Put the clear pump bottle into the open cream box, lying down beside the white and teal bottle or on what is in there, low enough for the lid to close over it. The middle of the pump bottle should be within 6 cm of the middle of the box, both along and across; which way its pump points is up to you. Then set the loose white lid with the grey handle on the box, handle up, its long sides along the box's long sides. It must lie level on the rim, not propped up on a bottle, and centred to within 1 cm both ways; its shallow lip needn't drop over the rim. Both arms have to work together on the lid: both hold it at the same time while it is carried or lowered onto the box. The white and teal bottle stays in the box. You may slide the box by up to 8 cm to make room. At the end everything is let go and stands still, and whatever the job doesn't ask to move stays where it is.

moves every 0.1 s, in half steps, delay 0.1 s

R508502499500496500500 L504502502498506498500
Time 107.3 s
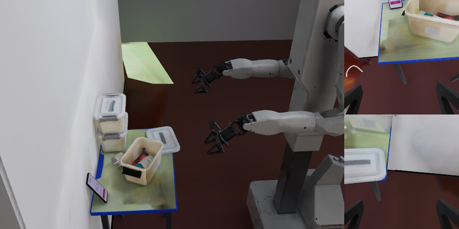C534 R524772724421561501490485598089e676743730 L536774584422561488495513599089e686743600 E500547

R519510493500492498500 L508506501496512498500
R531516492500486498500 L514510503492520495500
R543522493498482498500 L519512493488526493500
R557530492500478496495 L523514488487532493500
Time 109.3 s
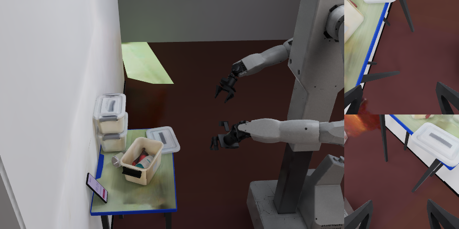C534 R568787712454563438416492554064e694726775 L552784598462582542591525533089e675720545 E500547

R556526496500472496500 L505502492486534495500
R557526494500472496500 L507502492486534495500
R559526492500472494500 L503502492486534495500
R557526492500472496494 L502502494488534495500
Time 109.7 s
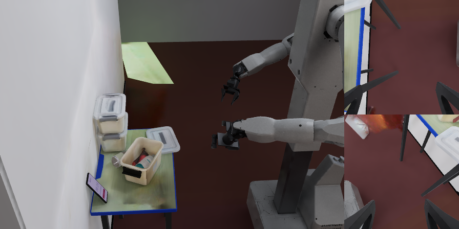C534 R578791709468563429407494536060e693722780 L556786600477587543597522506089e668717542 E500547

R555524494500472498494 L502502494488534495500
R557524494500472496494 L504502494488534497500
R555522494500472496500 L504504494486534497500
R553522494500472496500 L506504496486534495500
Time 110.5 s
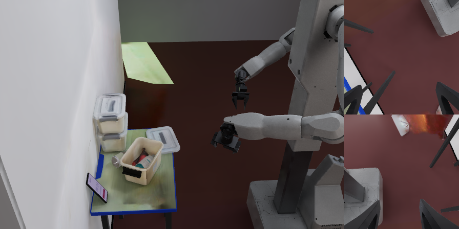C534 R598799705499562422400497499047e690719786 L562790601504594534590512457089e657713542 E500547

R544518495500478496500 L503504508492528495500
R536516497500482498500 L502502504492522497500
R530512498500486500500 L500502500494518498500
R528512498500488498500 L502504500494516498500
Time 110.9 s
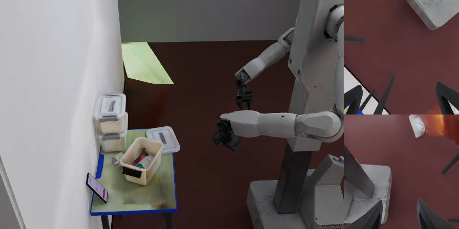C534 R606801703511562422401498484042e688718786 L564791603515595528579506439089e652713545 E500547

R526512500500490498500 L502504500494514498500
R522510500500492498500 L502502500496512500500
R518508499500494498500 L498500500496508500500
R520508500500492498500 L500502496496508500500
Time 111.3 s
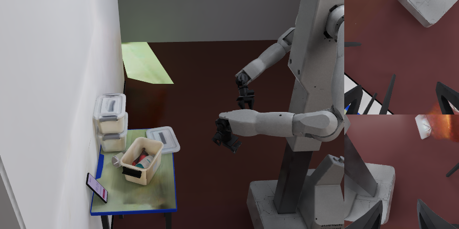C534 R609803703516561422402498479042e688719786 L565792604518595524574503432089e650713546 E500547

R522508500500492498500 L500502500496510500500
R520508500500494498500 L500502500496510500500
R514508503 L498500498496506500500
R512506503 L496500496
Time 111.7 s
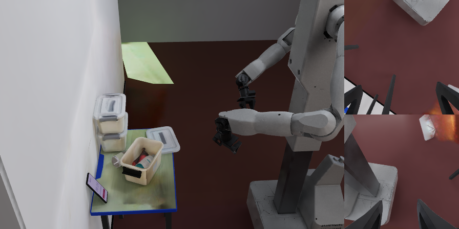C534 R611803702518561423403498476042e687719786 L566793605520596521570501428089e649713546 E500547

R510504503 L494500494
R510504503 L496500494
R510504503 L496500494
R510504501 L496498496
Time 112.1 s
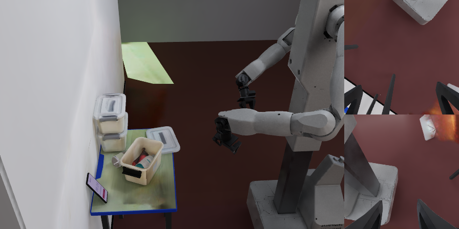C534 R611803702519561423403498475042e687719786 L566793605520596520569501428089e649713547 E500547

R508504501
R506502500
hold
hold
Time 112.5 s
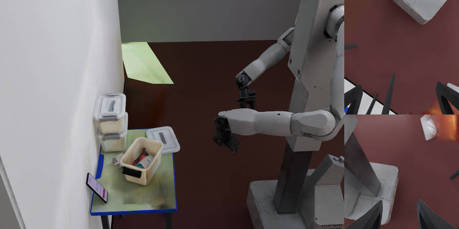C534 R612804703519561423403499475042e687719786 L566793604520596520569500428089e648713547 E500547

B505500500
B510500500
B514500500
B518500500
B519500500
B520500500
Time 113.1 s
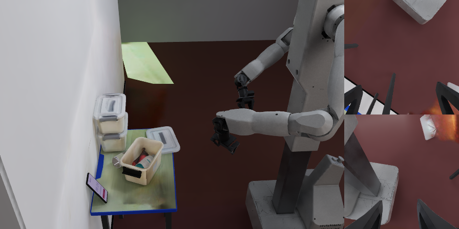C534 R608804702519561423403499475042e684718786 L562793604520596520569500428089e645713546 E500547

B520500500
B520500500
B520500500
B520500500
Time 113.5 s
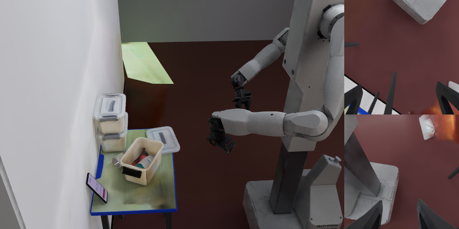C534 R603804702519561423403499475042e679718785 L557793604520596520569500428089e640713546 E500547

B520500500
B520500500
B520500500
B520500500
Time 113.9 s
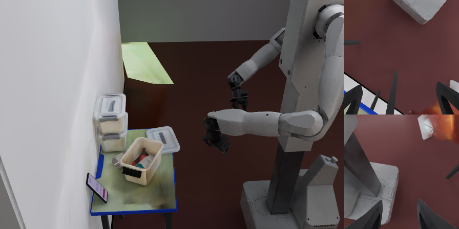C534 R598804702519561423403499475042e674718785 L552793603520596520569500428089e635713546 E500547

B520500500
B520500500
B520500500
B520500500
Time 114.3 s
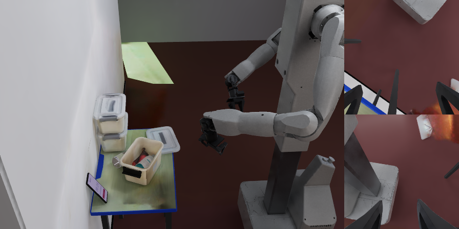C534 R593804701519561423403499475042e669718785 L547793603520596520569500428089e630713545 E500547

B520500500
B520500500
B520500500
B520500500
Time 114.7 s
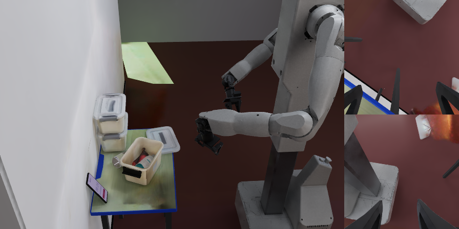C534 R588804701519561423403499475042e664718784 L542793602520596520569500428089e625713545 E500547

B520500500
B520500500
B520500500
B520500500
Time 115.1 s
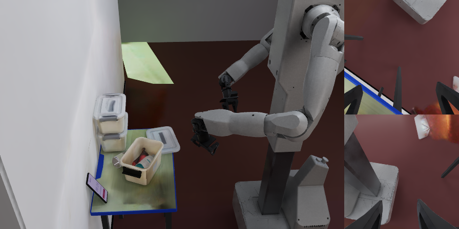C534 R583804700519561423403499475042e659718784 L537793602520596520569500428089e620713544 E500547

B520500500
B520500500
B520500500
B520500500
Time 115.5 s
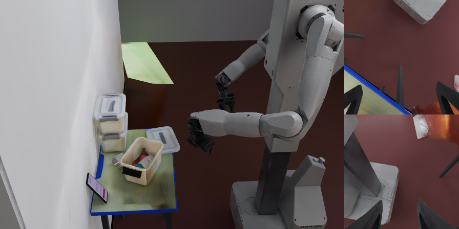C534 R579804700519561423403499475042e655718784 L533793602520596520569500428089e616713544 E500547

B520500500
B520500500
B520500500
B520500500
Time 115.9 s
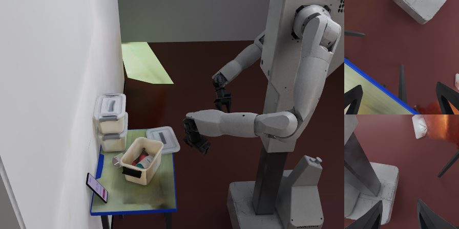C534 R573804700519561423403499475042e649718783 L527793601520596520569500428089e610713544 E500547

B520500500
B520500500
B520500500
B520500500
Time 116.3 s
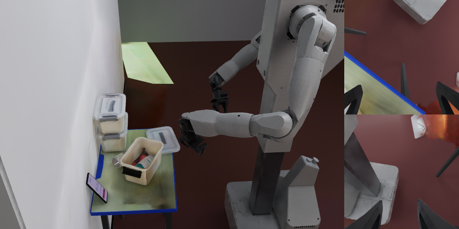C534 R568804699519561423403499475042e644718783 L522793601520596520569500428089e605713543 E500547

B520500500
B520500500
B520500500
B520500500
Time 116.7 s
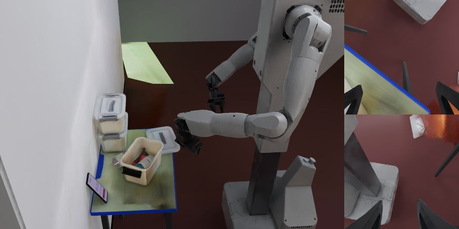C534 R564804699519561423403499475042e640718782 L518793601520596520569500428089e601713543 E500547

B520500500
B520500500
B520500500
B519500500
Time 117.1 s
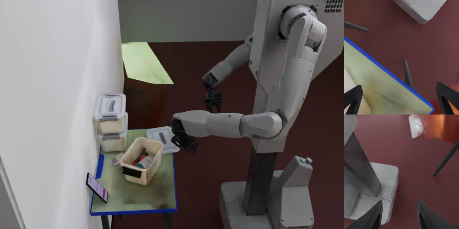C534 R559804699519561423403499475042e634718782 L512793600520596520569500428089e595713543 E500547

B519500500
B519500500
B520500500
B520500500
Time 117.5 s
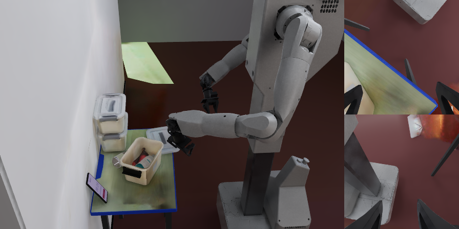C534 R554804698519561423403499475042e629718782 L508793600520596520569500428089e590713542 E500547

B520499500
B520499500
B520500500
B520499500
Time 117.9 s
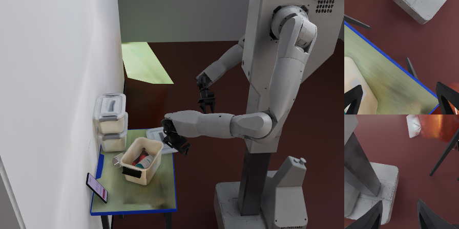C534 R549804698519561423403499475042e624718781 L503793599520596520569500428089e585713542 E500547

B520499500
B520499500
B520499500
B520499500
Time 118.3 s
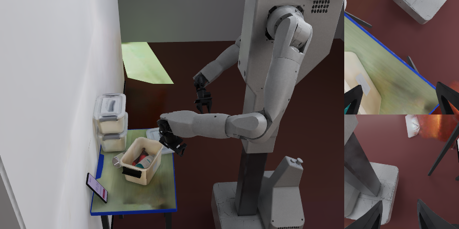C534 R544804697519561423403499475042e619718781 L498793599520596520569500428089e580713541 E500547

B520499500
B520499500
B520499500
B520499500
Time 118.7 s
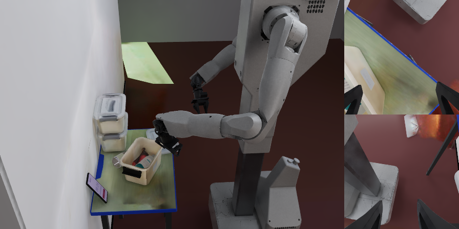C534 R539804697519561423403499475042e614718780 L493793599520596520569500428089e575713541 E500547

B520499500
B520499500
B520499500
B520499500
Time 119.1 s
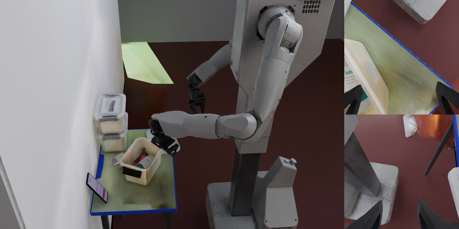C534 R534804697519561423403499475042e609718780 L488793598520596520569500428089e570713541 E500547

B520499500
B520499500
B520499500
B520499500
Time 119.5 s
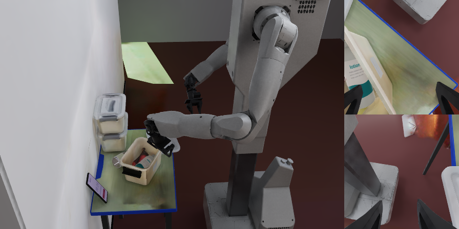C534 R529804696519561423403499475042e604718780 L483793598520596520569500428089e565713540 E500547

B520499500
B520499500
B520499500
B520499500
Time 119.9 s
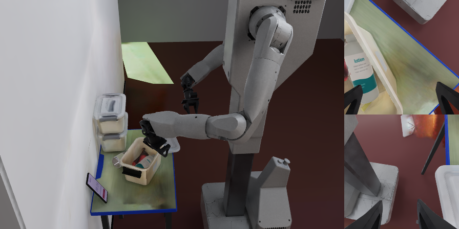C534 R524804696519561423403499475042e599718779 L478793597520596520569500428089e560713540 E500547

B520499500
B520499500
B520499500
B520499500
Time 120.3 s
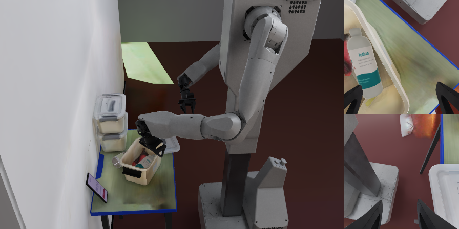C534 R520804696519561423403499475042e595718779 L473793597520596520569500428089e556713540 E500547

B520499500
B520499500
B520499500
B520499500
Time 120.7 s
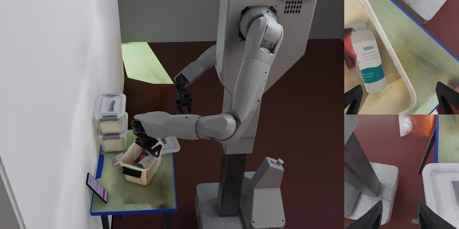C534 R514804695519561423403499475042e589718779 L468793597520596520569500428089e551713539 E500547

B520499500
B520499500
B520499500
B520499500
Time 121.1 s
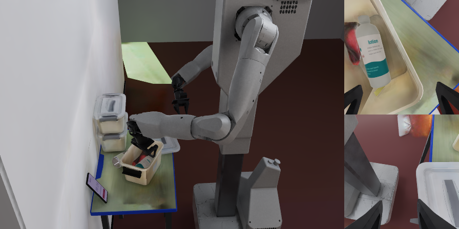C534 R510804695519561423403499475042e585718778 L463793596520596520569500428089e546713539 E500547

B520499500
B520499500
B520499500
B520499500
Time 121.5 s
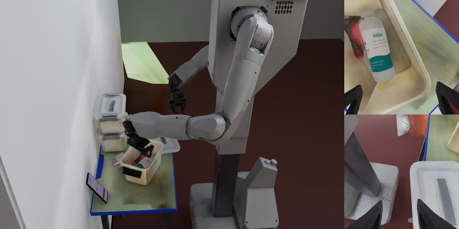C534 R505804694519561423403499475042e580718778 L458793596520596520569500428089e541713538 E500547

B520499500
B520499500
B520499500
B520499500
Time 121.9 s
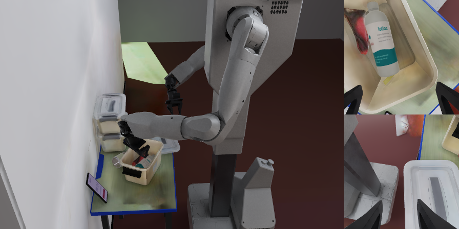C534 R499804694519561423403499475042e574718777 L453793596520596520569500428089e536713538 E500547

B520499500
B519499500
B519499500
B520499500
